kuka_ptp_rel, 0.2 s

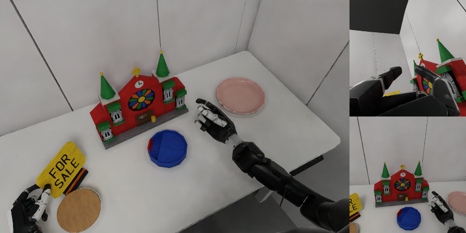R joints -5 -19 23 -9 62 -5 -27, 498 -155 187, 44 62 65, 90 -35 -27, 22, tips -7 128 176, -6 172 177, -9 118 108, -35 125 113, -59 129 105. L joints -6 54 -29 -5 -62 5 31, 498 344 111, 62 -78 0, 77 61 -16, 7, tips 6 135 177, 6 164 175, 12 122 112, 39 125 116, 64 129 106. Camera 92 140 789, 53 -28 -80, -46 -89 0

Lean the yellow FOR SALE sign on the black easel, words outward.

R: GRIP(29.1)
L: PTP_REL {A1 -0.30, A2 -0.50, A3 -0.20, A4 0.96, A5 0.04, A6 -0.25, A7 -0.08}
L: GRIP(0.0)
